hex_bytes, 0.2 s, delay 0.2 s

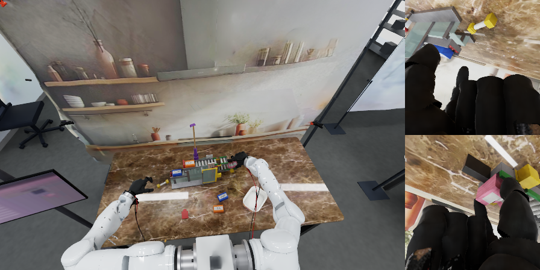R 221 1129 708, -48 88 -5, 11 0 -99, 37, tips 3 -116 211, 12 -168 195, -24 -127 100, -12 -129 91, 9 -120 82. L -357 1093 523, 79 58 21, -25 0 97, 41, tips -32 117 205, -18 164 198, -28 125 101, -16 122 93, 2 118 86. Camera 1237, -2 75 66, 100 2 0

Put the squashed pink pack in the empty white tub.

7CA8097A17F7806803FFF8008008008008008008008008008008008008008008008008008008008008008F4800800800800800800800800800800800800800800800
